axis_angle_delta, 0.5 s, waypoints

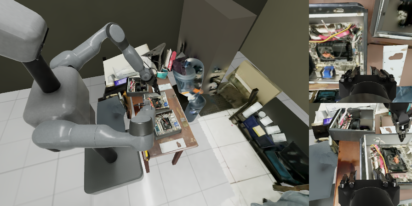R 432 128 46, 5 64 -77, 100 -9 -1, 51. L 595 261 41, 40 -3 -92, 9 100 0, 31. Camera 325 -527 1024, 16 57 -81, 96 -27 0

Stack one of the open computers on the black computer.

right position: 0.1 0.0 0.1; rotation: -0.60 0.75 -0.26 0.2; gripper: 0.9
left position: 0.0 0.1 0.1; gripper: 0.0
